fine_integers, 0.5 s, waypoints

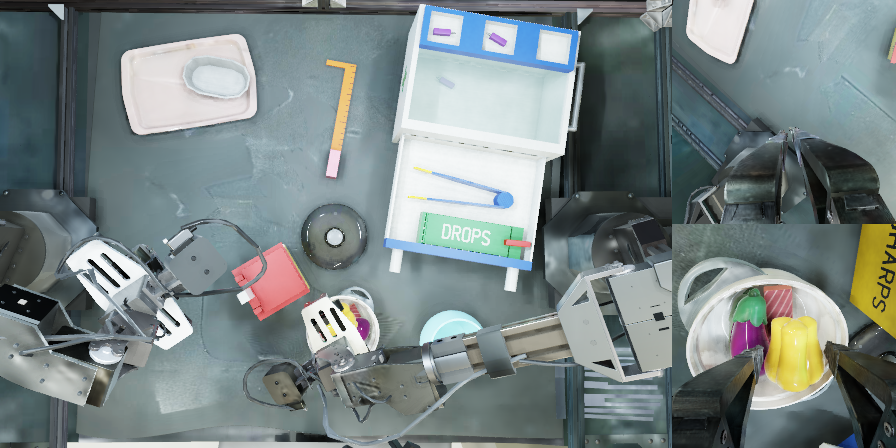R -112 -26 58, 15 6 -99, 86 49 16, 46. L -2 220 221, 48 10 -87, -70 -56 -45, 0. Camera 1 -1 861, 6 -3 -100, 0 -100 3
-11201,-2584,5791,15268,26237,2014,4604,-182,22047,22106,-24575,12608,-5579,0

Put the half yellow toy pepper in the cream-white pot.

-11179,-2239,4653,15268,26277,2113,2778,-180,22061,22127,-24582,12601,-5578,0
